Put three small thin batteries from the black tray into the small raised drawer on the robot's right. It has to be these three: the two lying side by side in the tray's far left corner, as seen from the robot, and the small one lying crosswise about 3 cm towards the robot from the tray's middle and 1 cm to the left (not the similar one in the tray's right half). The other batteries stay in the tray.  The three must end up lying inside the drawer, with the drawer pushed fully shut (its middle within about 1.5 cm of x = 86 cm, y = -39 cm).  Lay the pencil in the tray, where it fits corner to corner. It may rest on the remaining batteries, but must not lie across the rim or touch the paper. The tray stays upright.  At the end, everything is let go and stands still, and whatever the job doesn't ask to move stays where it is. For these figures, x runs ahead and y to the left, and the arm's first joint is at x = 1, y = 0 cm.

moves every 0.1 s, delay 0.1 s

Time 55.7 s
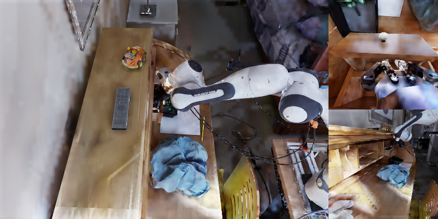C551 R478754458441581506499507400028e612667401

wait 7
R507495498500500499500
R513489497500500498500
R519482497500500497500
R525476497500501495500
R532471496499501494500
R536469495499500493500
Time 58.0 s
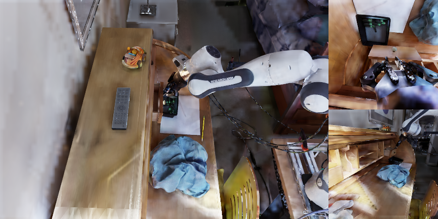C551 R503746471448585512499514401027e624653400

R522522524506496496500
R513528525506496496500
R505531524505496497500
R498537524505497497500
R492540525504497498500
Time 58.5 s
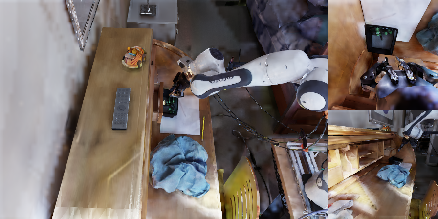C551 R507755478450585515501518402027e623656404

R489541525504497498500
R488543527503499497500
R488543528501500496500
R488538527501501495500
R488538525497504494500
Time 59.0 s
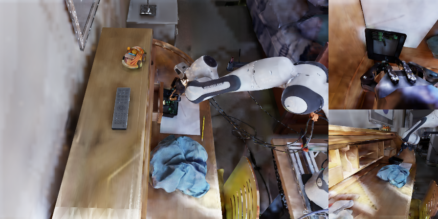C551 R504771485452586516500519402027e617668409

R489535522495506492500
R489532520494507492500
R491524517495505493500
R493521515496505494505
R497518513496505494505
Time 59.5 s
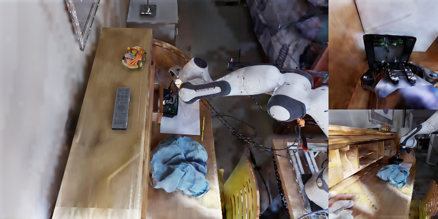C551 R501782490459590513494511401029e612682412

R499516512496504494500
R501514511497504494500
R501512510498503494500
R502511509498503494500
R502511509498503494500
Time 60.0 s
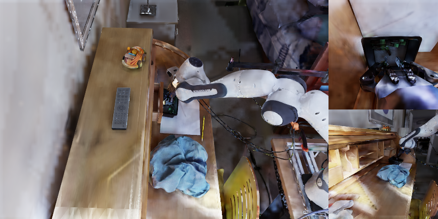C551 R500787492462592510489506401033e610690413

R503511509498503495500
R504509508499502495500
R504506507500501496500
R505503507500501496500
R505501506501501496500
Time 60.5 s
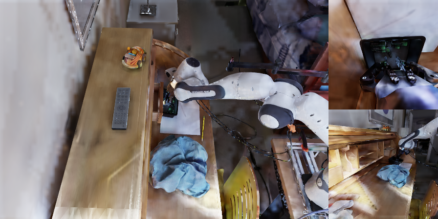C551 R499790493464593508486504401033e609695414

R506500506501500496500
R507500505501500496500
R505501504500500497500
R503501503
R502501502
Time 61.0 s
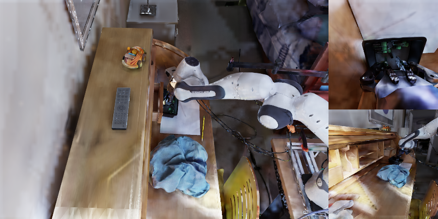C551 R501790494467594509486505401033e609696414

hold
hold
hold
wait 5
R495505499500498500500
R491510500
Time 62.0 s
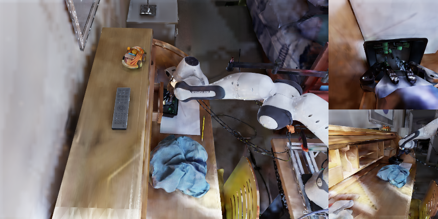C551 R501790494468594509487504401033e609699415

R489512500501497500500
R489515501501497501500
R490515500501497501500
R491512500501497501500
R493510499501497501500
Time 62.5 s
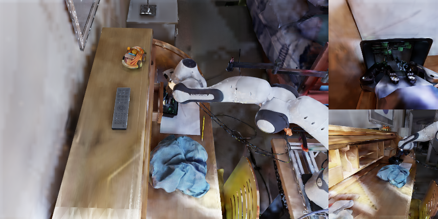C551 R499795494468594508489505401033e609704415

R494509499501497502500
R495506499
R496506499
R496506500
R496504501
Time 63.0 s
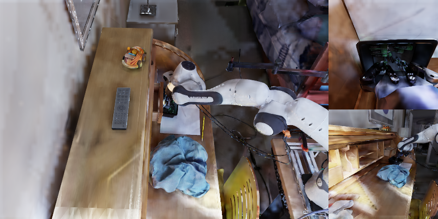C551 R499797494468595508490505401033e609708415

R496503501
R497503500
R497503500
R497503500501498501467
R497503500501498501467
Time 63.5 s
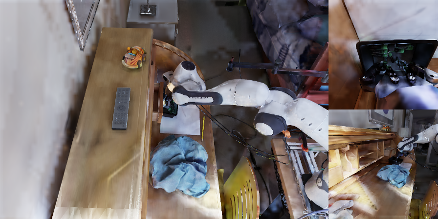C551 R498797494468594508490505401029e609708415

R497503500501498501470
R499504501501499501479
R500504501500499501488
R500504501500499501491
R500504501501499501491
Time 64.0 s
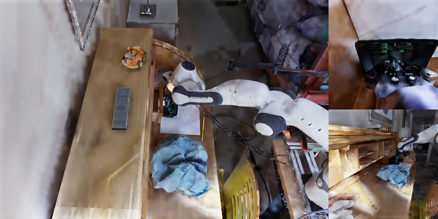C551 R498797494467594508491505401009e609709415

R500504501501500500491
R500504501
R501504500
R501504500
R501504500
R501504500
R501504500
R501504500
R501504500
R501504500
R501504500
R501504500
R501504500
R501504500
R501504500
R501504500
R501504500
R501504500
R501500499
R501496499
R505488496
R508481493
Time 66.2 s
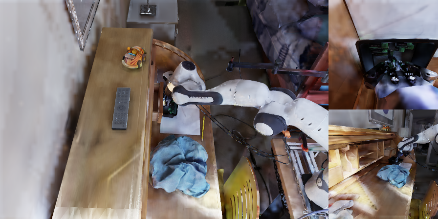C551 R497797494466594509491506401009e609707415

R513469488500499500491
R517456483500497501491
R521441475503493504491
R526431467506490507491
R530426460506489509491
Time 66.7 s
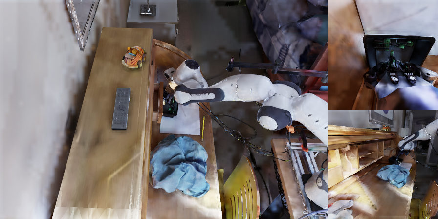C551 R497783494457589515497516401009e611690414

R533446460502492505491
R539451456501491504491
R533446458500494504491
R527436459500496505491
R521427460498498504491
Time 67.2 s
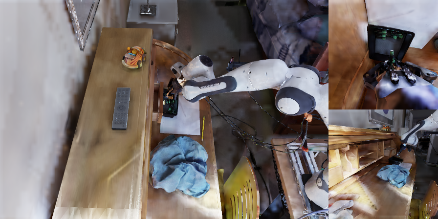C551 R501767486449585515504520402009e618669410

R516423462497499504491
R508428466496500504491
R501435469494501504491
R491449473492502504491
R480460475491504506491
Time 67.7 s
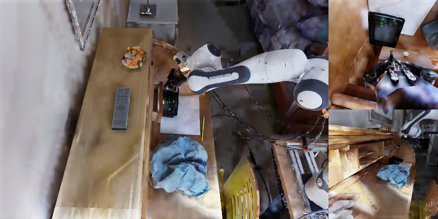C551 R498743478443581514505520402009e623657405

R478471479491504505491
R471476481490504506491
R465477483489504507491
R471482487491503506491
R474491490492503504491
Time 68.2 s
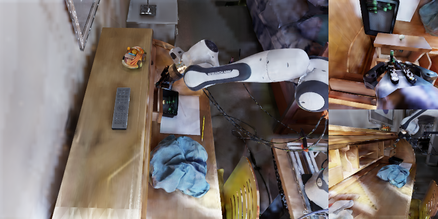C551 R488735473437577510501514401009e622657404

R477498491494502502491
R482505491494502501491
R487510491495502501491
R492514493496502500491
R495516495496502501491
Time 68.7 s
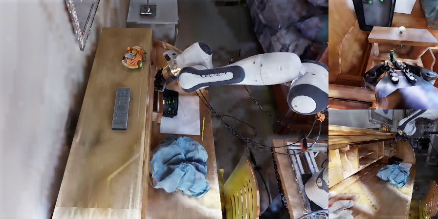C551 R483739471437577508501511401009e618662405

R494515496497502501491
R492515497497502502491
R490514497498502502491
R489512497498501502491
R489507496
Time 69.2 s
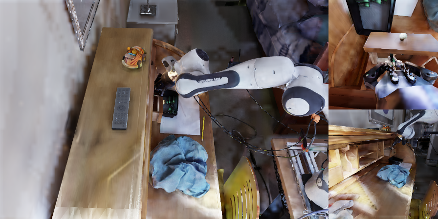C551 R481749471437578508500510400009e616668406

R489504496
R490501496
R491500496
R492498496
R493498496
